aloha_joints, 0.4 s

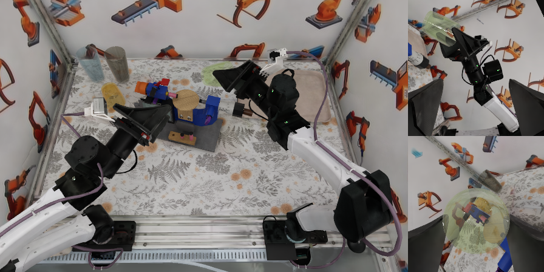R joints 25 75 54 23 -11 47, 378 -72 335, 82 58 3, 41 -55 -73, 74. L joints -48 37 37 12 -14 -70, 211 91 386, 82 -54 19, -30 -12 95, 87. Camera -172 7 954, 49 -2 -87, -1 -100 2
[-0.831, 0.647, 0.639, 0.216, -0.237, -1.214, 0.92, 0.430, 1.314, 0.940, 0.405, -0.190, 0.825, 0.77]

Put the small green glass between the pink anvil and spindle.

[-0.924, 0.732, 0.592, 0.477, -0.342, -1.241, 0.92, 0.544, 1.249, 0.839, 0.722, -0.202, 1.004, 0.34]
